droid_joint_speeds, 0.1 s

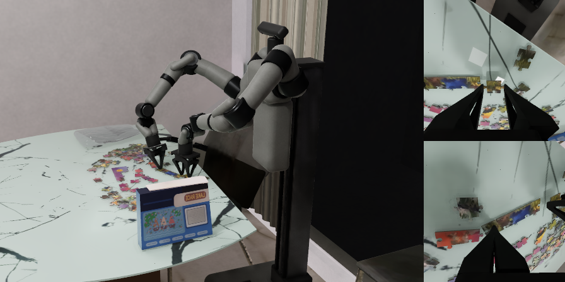R joints 58 157 53 -98 -38 -53 7, 382 -214 13, -15 30 -94, -16 93 32, 0. L joints -56 19 -88 -105 -33 23 -71, 313 -81 23, 1 0 -100, -46 89 0, 40. Camera 857 1623 814, -34 -88 -34, -93 36 0

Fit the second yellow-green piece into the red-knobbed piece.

[0.00, 0.00, 0.00, 0.00, 0.00, 0.00, 0.00, 1.00, 0.02, -0.05, -0.01, 0.04, -0.01, 0.03, -0.01, 0.62]
